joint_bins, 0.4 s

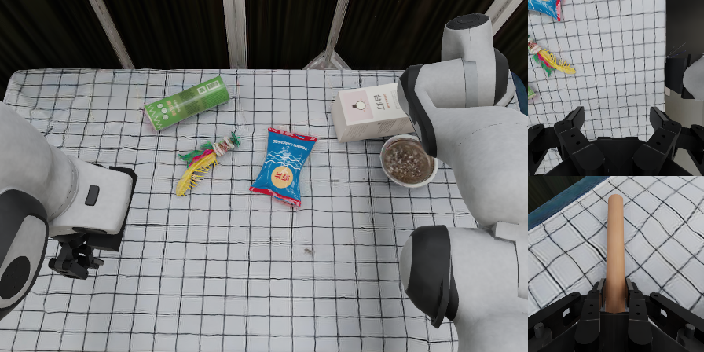R joints 2 65 -15 -57 -13 106 79, 699 -430 26, -29 -41 -87, -82 57 0, 25. L joints 1 -40 0 -154 1 113 45, 330 255 299, -1 1 -100, -100 -2 1, 85. Camera 243 14 846, 35 3 -94, 13 -99 1

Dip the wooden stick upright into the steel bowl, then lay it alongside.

128 128 128 128 128 128 128 144 128 128 128 128 128 128 128 255
